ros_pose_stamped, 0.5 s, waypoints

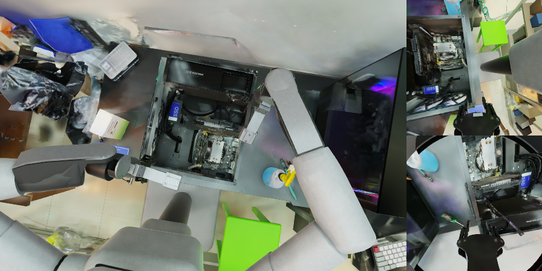R 522 -227 230, 7 1 -100, 27 96 3, 49. L 243 84 228, -10 -16 -98, -99 14 8, 44. Camera 338 -84 1028, 6 1 -100, 16 -99 0
right_pose: {position: {x: 0.5222, y: -0.2271, z: 0.2301}, orientation: {x: 0.134, y: 0.990, z: 0.011, w: 0.034}}
right_gripper: {position: 0.0495}
left_pose: {position: {x: 0.2428, y: 0.0843, z: 0.2283}, orientation: {x: 0.657, y: -0.748, z: 0.026, w: 0.090}}
left_gripper: {position: 0.0441}

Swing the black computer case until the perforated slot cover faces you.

right_pose: {position: {x: 0.5207, y: -0.2282, z: 0.1842}, orientation: {x: 0.135, y: 0.990, z: 0.009, w: 0.033}}
right_gripper: {position: 0.0487}
left_pose: {position: {x: 0.2423, y: 0.0841, z: 0.1829}, orientation: {x: 0.656, y: -0.749, z: 0.024, w: 0.091}}
left_gripper: {position: 0.0424}
